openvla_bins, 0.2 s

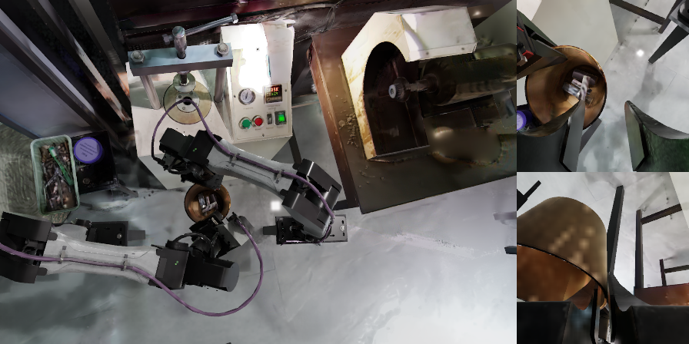R -115 35 970, -16 31 94, 29 -89 34, 7. L -98 132 898, 39 -46 80, 63 77 14, 44. Camera 1027, 14 -16 -98

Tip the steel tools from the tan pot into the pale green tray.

128 128 128 128 128 128 0 132 124 145 128 129 128 126
